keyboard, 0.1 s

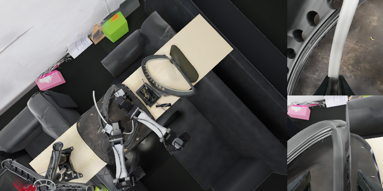R -169 1279 97, -48 74 47, 79 12 60, 51. L -195 1343 -148, -22 97 9, 40 1 91, 10. Camera 1466, 0 100 8, 100 0 0

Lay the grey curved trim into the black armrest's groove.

R> x1 L> a2 r1 s4 e4 j1 x10
